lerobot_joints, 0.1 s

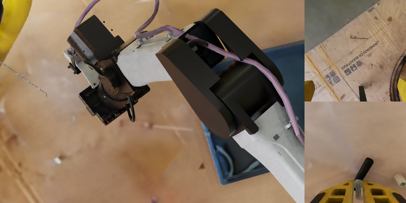R joints 41 179 106 -18 0 3, 312 -194 21, -1 -1 -100, 61 -79 0, 9. L joints 13 78 99 -84 6 10, 275 503 658, 45 -1 -89, 1 -100 2, 94. Camera -9 2 1289, 25 -21 -95, -2 -98 21
{"right_j1.pos": 40.6, "right_j2.pos": 178.9, "right_j3.pos": 106.2, "right_j4.pos": -18.1, "right_j5.pos": 0.0, "right_j6.pos": 2.6, "right_grip.pos": 10, "left_j1.pos": 12.5, "left_j2.pos": 77.7, "left_j3.pos": 98.7, "left_j4.pos": -84.4, "left_j5.pos": 6.2, "left_j6.pos": 10.3, "left_grip.pos": 100}

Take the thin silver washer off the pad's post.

{"right_j1.pos": 40.5, "right_j2.pos": 177.1, "right_j3.pos": 106.4, "right_j4.pos": -19.9, "right_j5.pos": 0.0, "right_j6.pos": 2.5, "right_grip.pos": 0, "left_j1.pos": 12.5, "left_j2.pos": 77.7, "left_j3.pos": 98.7, "left_j4.pos": -84.4, "left_j5.pos": 6.2, "left_j6.pos": 10.3, "left_grip.pos": 100}
